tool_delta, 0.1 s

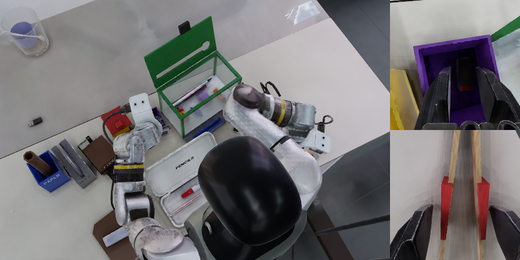R 243 953 337, 5 100 -2, -21 -1 -98, 53. L -113 937 417, 0 81 59, 95 -18 25, 23. Camera 968, 0 92 38, 100 0 0

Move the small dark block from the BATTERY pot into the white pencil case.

R500500500500500500498 L500500500500500500497
